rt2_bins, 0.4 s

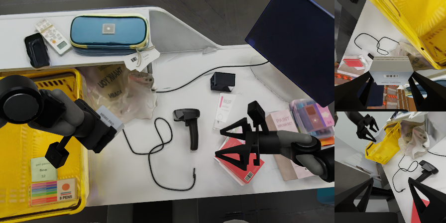R 288 -207 262, 7 92 -39, 78 -30 -56, 87. L 317 107 288, 18 -17 -97, 65 76 -1, 74. Camera 145 -58 896, 34 -1 -94, 1 -100 1

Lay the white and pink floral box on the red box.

0 148 174 145 120 78 207 6 117 64 124 128 128 72 160
